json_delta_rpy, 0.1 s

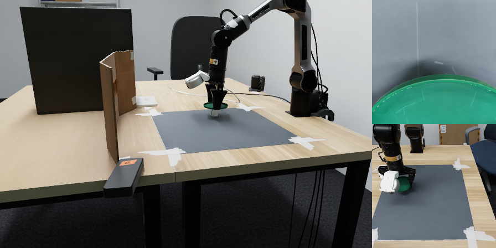R 324 -28 52, 6 -1 -100, -9 -100 0, 86. Camera 622 932 300, -19 -93 -31, -98 20 0

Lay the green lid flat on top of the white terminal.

{"arm": {"position": {"x": 0.1, "y": 0.3, "z": 0.4}, "grip": 0.76}}
